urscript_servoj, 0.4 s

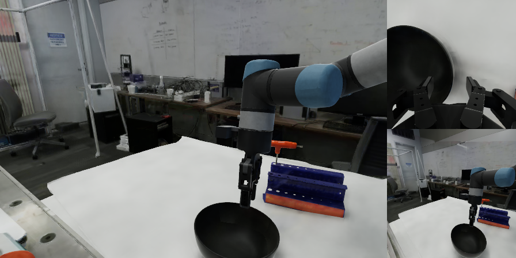R joints -186 -68 96 -110 -77 -29, 589 133 86, -10 24 -97, 36 -89 -26, 51. Camera 321 538 405, 71 -64 -31, -67 -74 -2
servoj([-3.2417, -1.1894, 1.6763, -1.9253, -1.3406, -0.5031])
rq_move(101)

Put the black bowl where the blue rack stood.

servoj([-3.2725, -1.4140, 1.7419, -1.7673, -1.3454, -0.5328])
